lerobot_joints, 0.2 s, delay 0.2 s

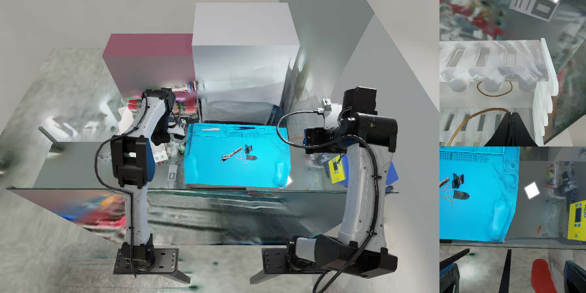R joints -12 78 100 -85 -7 -12, 275 -289 306, 46 2 -89, 3 -100 -1, 80. L joints -6 130 118 -83 -17 65, 420 252 90, -6 30 -95, -95 -30 -3, 2. Camera -104 0 886, 54 0 -84, 0 -100 0
{"right_j1.pos": -12.1, "right_j2.pos": 77.7, "right_j3.pos": 100.0, "right_j4.pos": -85.4, "right_j5.pos": -6.7, "right_j6.pos": -12.3, "right_grip.pos": 81, "left_j1.pos": -6.3, "left_j2.pos": 129.9, "left_j3.pos": 117.7, "left_j4.pos": -83.5, "left_j5.pos": -16.7, "left_j6.pos": 65.1, "left_grip.pos": 2}

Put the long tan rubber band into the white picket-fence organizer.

{"right_j1.pos": -12.1, "right_j2.pos": 77.7, "right_j3.pos": 100.0, "right_j4.pos": -85.4, "right_j5.pos": -6.7, "right_j6.pos": -12.3, "right_grip.pos": 81, "left_j1.pos": -3.9, "left_j2.pos": 131.5, "left_j3.pos": 122.1, "left_j4.pos": -86.8, "left_j5.pos": -18.6, "left_j6.pos": 67.1, "left_grip.pos": 0}
